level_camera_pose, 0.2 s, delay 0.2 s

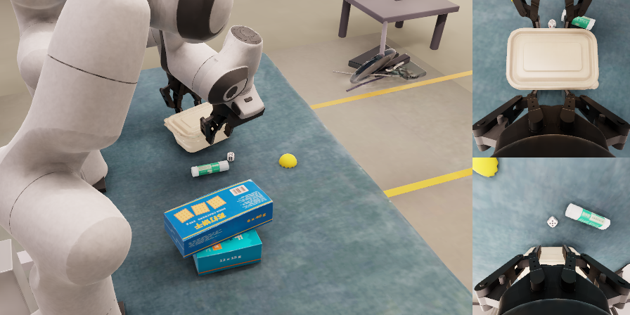R -39 734 1057, -19 95 25, -78 0 -62, 48. L -125 736 1170, 19 95 -25, -79 0 -61, 48. Camera 783, 0 61 79, 100 -1 0
R490683514481595525422500438048 L469684543519595475421500439048

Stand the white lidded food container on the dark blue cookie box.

R488683518481595524421500438048 L472683538519595475422500438048
